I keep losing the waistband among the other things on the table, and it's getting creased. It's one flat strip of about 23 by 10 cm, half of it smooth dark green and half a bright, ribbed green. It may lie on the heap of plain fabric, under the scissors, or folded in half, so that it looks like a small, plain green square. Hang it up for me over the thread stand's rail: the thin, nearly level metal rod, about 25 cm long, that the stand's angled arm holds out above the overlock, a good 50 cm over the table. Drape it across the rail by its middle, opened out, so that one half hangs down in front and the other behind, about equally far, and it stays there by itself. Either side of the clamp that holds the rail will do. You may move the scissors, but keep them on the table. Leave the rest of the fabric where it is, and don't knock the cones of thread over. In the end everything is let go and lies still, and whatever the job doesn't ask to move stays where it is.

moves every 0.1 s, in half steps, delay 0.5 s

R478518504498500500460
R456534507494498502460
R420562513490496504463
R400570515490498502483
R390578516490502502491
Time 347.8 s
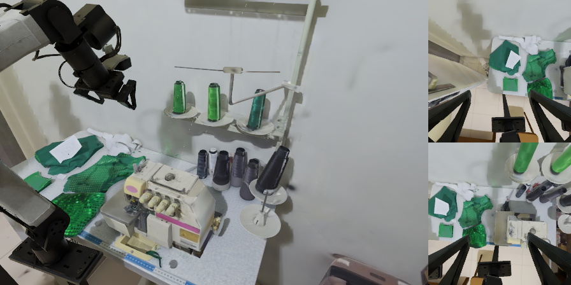C534 R436570397514587548596500472098 L310569431512587548596503471098

R394578518490508500500
R400578523492512500500
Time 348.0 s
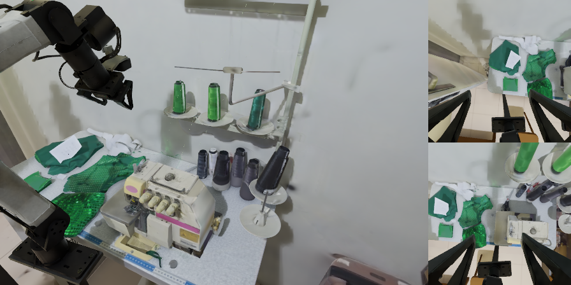C534 R436571397514587547596500472079 L310569431512587548596503471098

R400582525492512500500
R400586529490512502500
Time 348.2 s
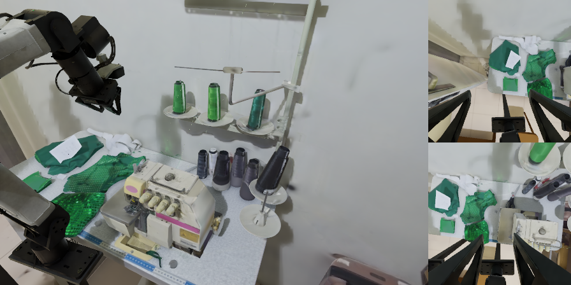C534 R427579399509590543597501477047 L310569431512587548596503471098

R396590530490512502500
R394588530490512502500
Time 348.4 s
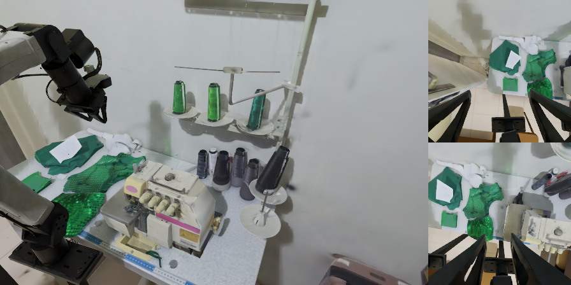C534 R418584399507592539598501481043 L310569431512587548596503471098

R392588528490510502500
R392588528490508502500
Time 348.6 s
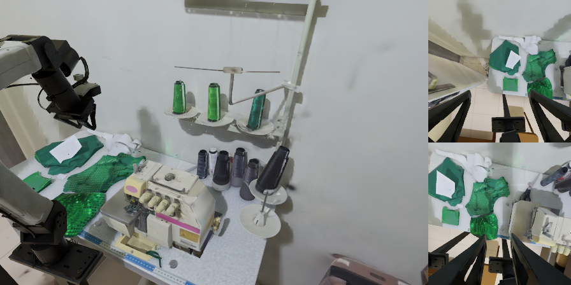C534 R406593400506594535599500484042 L310569431512587548596503471098

R390590526490508502500
R388592526490506502500
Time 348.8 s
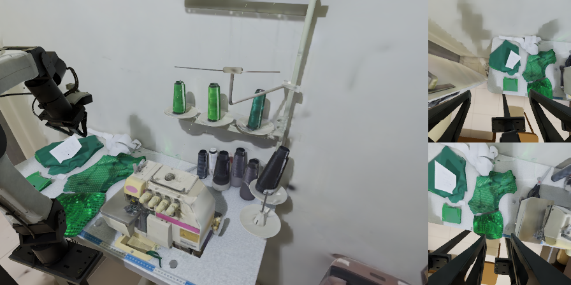C534 R399599401505595531599500484042 L310569431512587548596503471098

R384590526490504502500
R380582532490504504500
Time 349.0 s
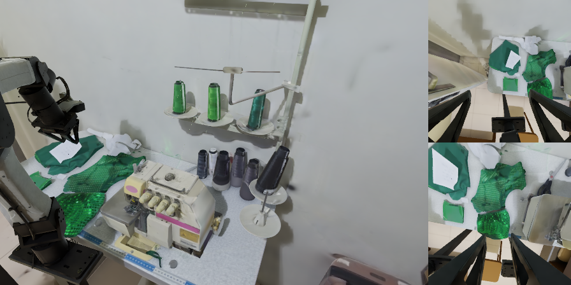C534 R390607403505596527599499485042 L310569431512587548596503471098

R371576534492504508500
R372578532490502508500
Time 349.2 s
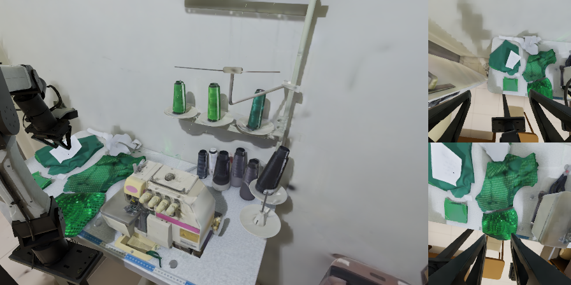C534 R378616405504598521599499485042 L310569431512587548596503471098

R376586524488502508500
R396596516484500506500
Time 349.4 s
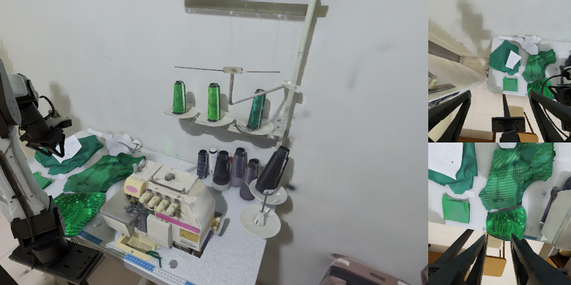C534 R371623406505598517599497486042 L310569431512587548596503471098

R414602511484500506500
R444590503484500504500
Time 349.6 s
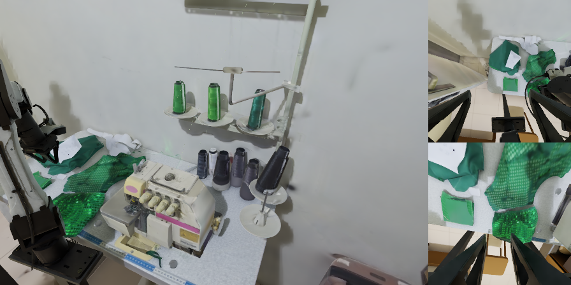C534 R360633408506599513599496487042 L310569431512587548596503471098

R462578499486498504500
R478554498490498502500
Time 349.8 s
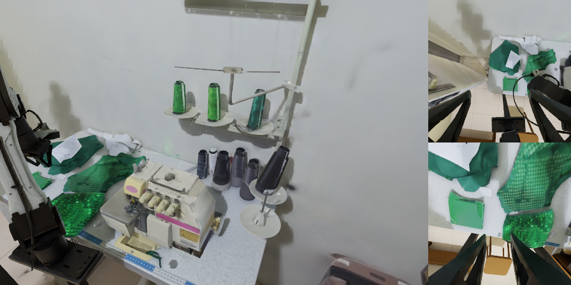C534 R350641411504599511599497487042 L310569431512587548596503471098

R484538498492498502500
R488520498
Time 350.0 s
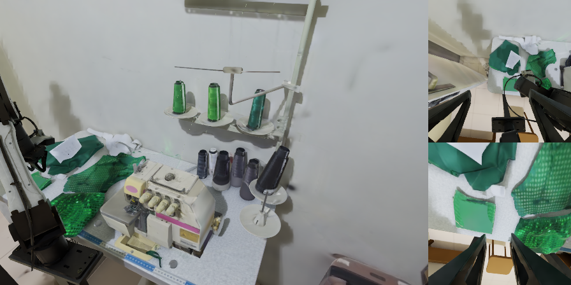C534 R341649413503600507599498488042 L310569431512587548596503471098

R492508498
R494502498
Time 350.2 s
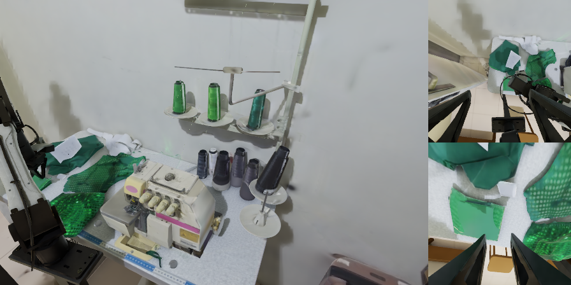C534 R338658413502600503599498488042 L310569431512587548596503471098

R496502496
R498502496
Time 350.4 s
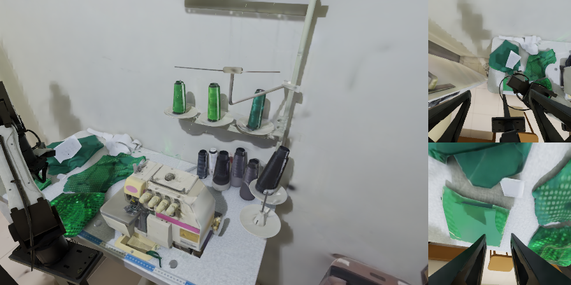C534 R336662413501600500599499488042 L310569431512587548596503471098

R498504494
R500504494
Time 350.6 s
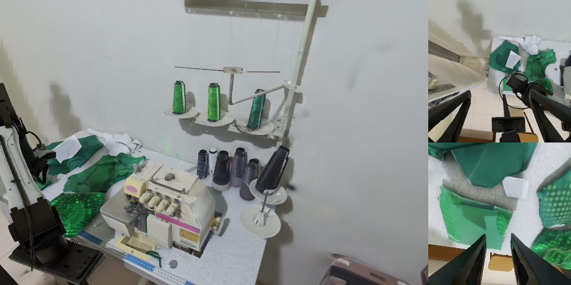C534 R336664413501600500599499488042 L310569431512587548596503471098

R504504490
R504502490
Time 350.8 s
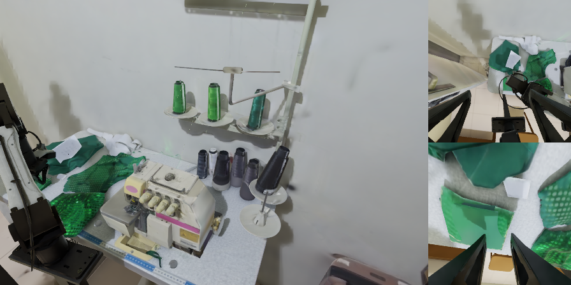C534 R335664413500600500599500488042 L310569431512587548596503471098

R504500492
R502500494
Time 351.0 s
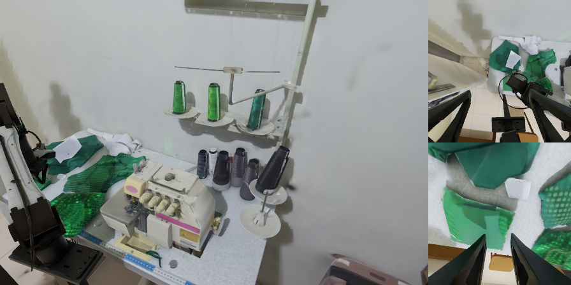C534 R335663414500600500599500488042 L310569431512587548596503471098

hold
hold
